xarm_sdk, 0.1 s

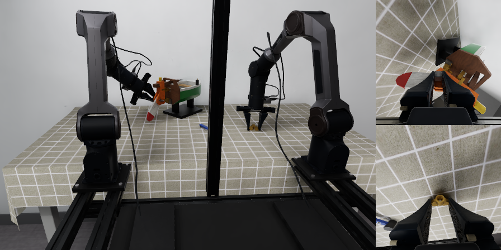R 295 -205 14, -16 4 -99, -20 -98 -1, 36. L 430 190 102, 30 -69 -66, 56 -44 70, 15. Camera -560 126 375, 92 -8 -37, -8 -100 0
right.set_servo_cartesian([294.9, -204.8, 14.2, -179.7, 9.6, -11.7])
right.set_gripper_position(303)
left.set_servo_cartesian([429.9, 190.3, 101.7, 133.4, 14.9, 37.1])
left.set_gripper_position(126)

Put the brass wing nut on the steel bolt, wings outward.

right.set_servo_cartesian([294.9, -204.6, 14.2, -179.7, 9.5, -11.5])
right.set_gripper_position(410)
left.set_servo_cartesian([429.8, 190.1, 101.7, 133.3, 14.9, 37.0])
left.set_gripper_position(0)
